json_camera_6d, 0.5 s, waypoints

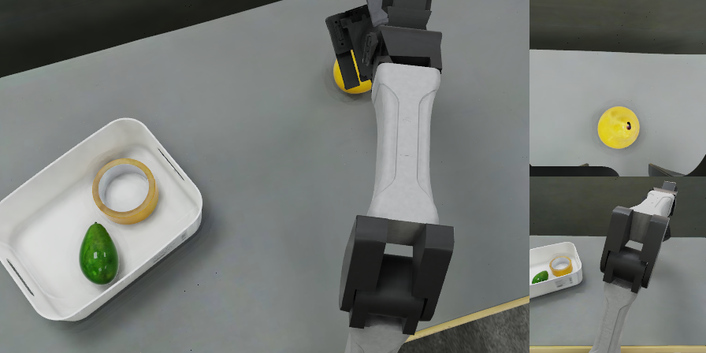R 157 -160 1013, -10 -28 95, 95 -32 1, 64. Camera 1040, 0 -33 -94
{"arm": {"position": [0.157, -0.160, 1.013], "rotation": [-0.304, -0.905, -0.297, 0.947, -0.321, 0.009], "gripper": 0.064}}

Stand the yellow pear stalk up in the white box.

{"arm": {"position": [0.150, -0.182, 1.038], "rotation": [-0.305, -0.906, -0.292, 0.947, -0.321, 0.008], "gripper": 0.074}}
